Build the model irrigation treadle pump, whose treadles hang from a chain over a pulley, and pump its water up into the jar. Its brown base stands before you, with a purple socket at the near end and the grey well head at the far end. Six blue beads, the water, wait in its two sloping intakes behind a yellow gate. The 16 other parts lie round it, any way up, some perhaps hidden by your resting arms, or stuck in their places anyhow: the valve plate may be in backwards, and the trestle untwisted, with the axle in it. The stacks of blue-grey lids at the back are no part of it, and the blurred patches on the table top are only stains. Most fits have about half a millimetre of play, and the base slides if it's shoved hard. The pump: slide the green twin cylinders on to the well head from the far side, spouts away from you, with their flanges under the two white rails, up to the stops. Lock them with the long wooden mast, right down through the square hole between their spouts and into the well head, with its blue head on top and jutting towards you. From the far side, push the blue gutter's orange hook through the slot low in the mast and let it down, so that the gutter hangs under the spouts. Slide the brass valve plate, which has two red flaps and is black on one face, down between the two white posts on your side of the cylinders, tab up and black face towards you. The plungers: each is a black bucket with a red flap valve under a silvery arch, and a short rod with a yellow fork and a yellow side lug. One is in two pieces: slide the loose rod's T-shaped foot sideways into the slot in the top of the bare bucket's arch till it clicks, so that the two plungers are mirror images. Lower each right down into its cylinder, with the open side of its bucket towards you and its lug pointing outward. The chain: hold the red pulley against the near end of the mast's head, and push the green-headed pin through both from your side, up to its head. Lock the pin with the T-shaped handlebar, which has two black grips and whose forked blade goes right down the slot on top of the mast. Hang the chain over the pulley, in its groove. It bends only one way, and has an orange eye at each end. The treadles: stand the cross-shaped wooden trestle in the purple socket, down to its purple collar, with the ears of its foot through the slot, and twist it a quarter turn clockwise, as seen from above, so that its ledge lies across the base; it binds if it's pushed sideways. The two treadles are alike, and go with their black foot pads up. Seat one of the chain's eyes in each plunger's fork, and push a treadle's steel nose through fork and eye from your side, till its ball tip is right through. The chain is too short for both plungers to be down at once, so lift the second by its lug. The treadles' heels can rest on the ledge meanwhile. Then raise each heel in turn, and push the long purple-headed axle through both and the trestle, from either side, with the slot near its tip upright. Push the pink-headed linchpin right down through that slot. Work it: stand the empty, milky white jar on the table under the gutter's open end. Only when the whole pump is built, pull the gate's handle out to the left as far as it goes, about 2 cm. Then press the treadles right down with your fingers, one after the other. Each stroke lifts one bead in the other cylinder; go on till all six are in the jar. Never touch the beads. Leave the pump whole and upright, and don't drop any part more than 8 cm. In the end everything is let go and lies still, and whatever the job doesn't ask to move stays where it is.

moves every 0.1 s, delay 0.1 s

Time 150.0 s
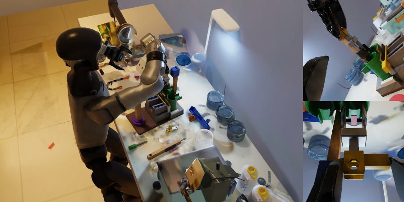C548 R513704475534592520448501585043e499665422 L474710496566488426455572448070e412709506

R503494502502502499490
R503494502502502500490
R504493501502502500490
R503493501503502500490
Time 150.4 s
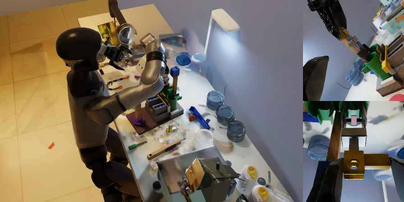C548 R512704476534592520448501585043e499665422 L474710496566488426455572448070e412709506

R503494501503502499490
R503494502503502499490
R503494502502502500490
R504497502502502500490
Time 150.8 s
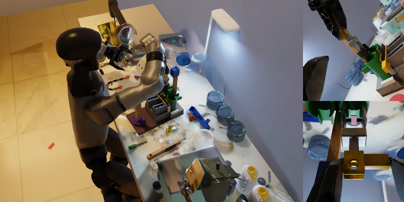C548 R512704475535592520448501585043e499665422 L474710496566488426455572448070e412709506

R504500502502502500490
R503502501502502499490
R503503502502502499490e498492497
R503500502503502499490e496490498
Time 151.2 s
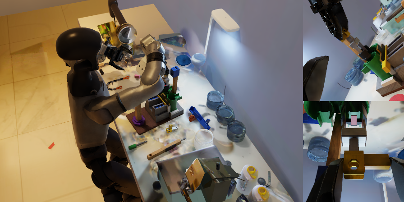C548 R512706476535592520447501585043e499666422 L474710496566488426455572448070e412709506

R504498500502503500490
R503497501502503501490
R503494502503502500490
R503493503503502500490
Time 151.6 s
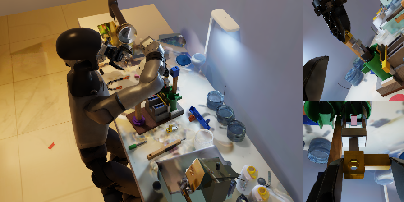C548 R513707475535592519448502585043e499664421 L474710496566488426455572448070e412709506

R503493503503502500490
R503493503503502500490
R503493503503502499490
R503493503503502499490
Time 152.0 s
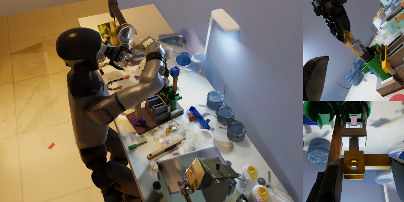C548 R513707475535592520448501585043e499664421 L474710496566488426455572448070e412709506

R503493502503502500490
R503493502502502500490
R503493502502502499490
R503493502503502499490
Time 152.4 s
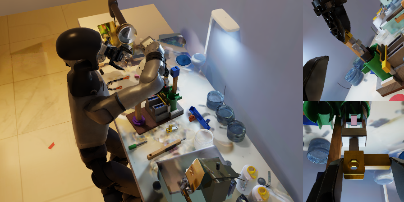C548 R513707475534592520448501585043e499664421 L474710496566488426455572448070e412709506

R503493502503502499490
R504493503503502499490
R504493503503502500490
R504493503503502500490
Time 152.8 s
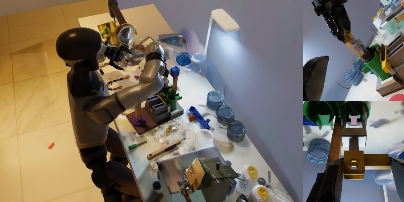C548 R512707475534592520448501585043e499664421 L474710496566488426455572448070e412709506

R504493502502502500490
R504493502502502499490
R503493502503502499490
R503493503503502499490
